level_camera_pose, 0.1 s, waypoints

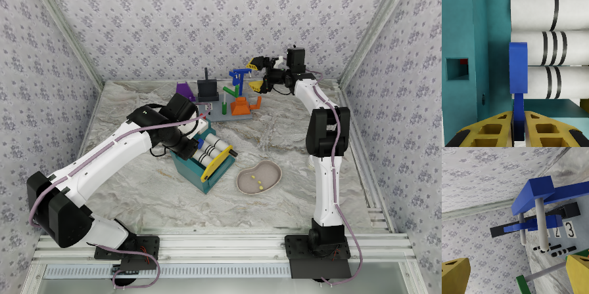R 111 677 723, -87 29 39, 22 95 -22, 74. L -106 663 379, 21 94 26, 78 0 -62, 6. Camera 855, -1 86 50, 100 1 0
R528669431413529539522595478074 L473666345521594526578500438006

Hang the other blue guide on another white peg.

R528667425413529540522595478074 L473659344521594527578501437000
